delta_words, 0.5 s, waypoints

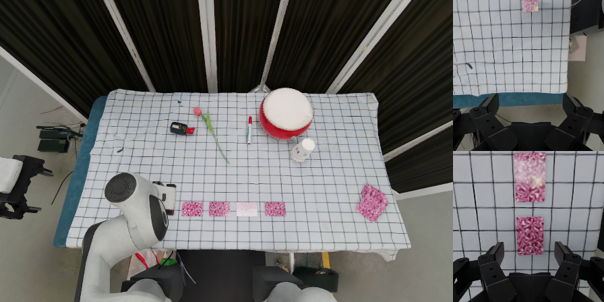R -227 776 91, -1 100 0, -1 0 -100, 66. L -483 555 101, 1 100 -1, -4 -1 -100, 85. Camera 877, 1 93 37, 100 -2 0

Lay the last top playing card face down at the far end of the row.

R right 3 up 79 near 2 tipaway 0 close 1
